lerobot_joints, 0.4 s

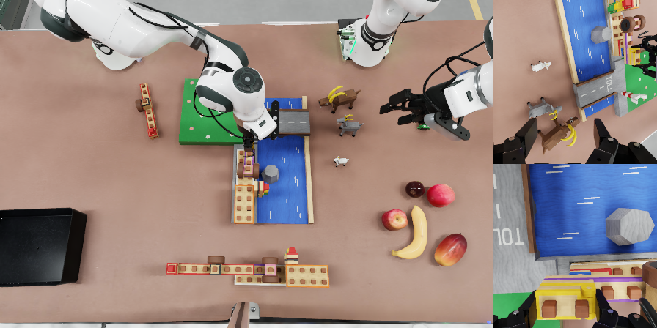R joints 20 46 40 -86 -32 120 -18, 436 30 111, 0 1 -100, 100 -5 -1, 64. L joints -58 -12 54 -119 -17 102 16, 468 417 332, -19 -44 -88, -21 -85 47, 68. Camera 855 34 1047, -33 -1 -94, 0 100 -2
{"right_j1.pos": 20.3, "right_j2.pos": 45.7, "right_j3.pos": 40.4, "right_j4.pos": -85.6, "right_j5.pos": -32.0, "right_j6.pos": 119.7, "right_j7.pos": -18.1, "right_grip.pos": 71, "left_j1.pos": -57.7, "left_j2.pos": -12.3, "left_j3.pos": 53.7, "left_j4.pos": -119.3, "left_j5.pos": -17.4, "left_j6.pos": 101.9, "left_j7.pos": 15.6, "left_grip.pos": 76}

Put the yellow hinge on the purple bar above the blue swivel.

{"right_j1.pos": 20.6, "right_j2.pos": 46.8, "right_j3.pos": 40.1, "right_j4.pos": -85.6, "right_j5.pos": -32.1, "right_j6.pos": 119.5, "right_j7.pos": -18.4, "right_grip.pos": 26, "left_j1.pos": -57.7, "left_j2.pos": -12.3, "left_j3.pos": 53.7, "left_j4.pos": -119.3, "left_j5.pos": -17.4, "left_j6.pos": 101.9, "left_j7.pos": 15.6, "left_grip.pos": 75}
